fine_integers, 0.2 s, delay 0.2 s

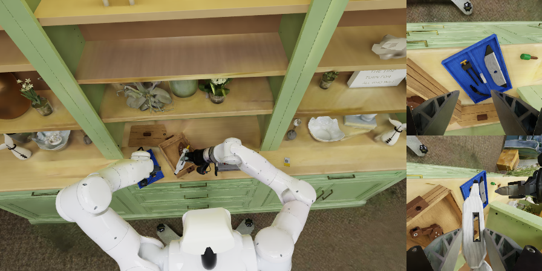R 475 84 191, 24 74 -63, -11 67 74, 30. L 458 283 136, 36 12 -93, 3 99 14, 44. Camera -85 4 1265, 54 -2 -84, -7 -100 -2
47535,8390,19121,-64,26200,11843,3008,45818,28272,13594,746,27697,1887,4408

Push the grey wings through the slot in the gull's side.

47213,10165,19619,-1215,25579,11923,0,48756,31625,10907,-2019,28391,1456,4520
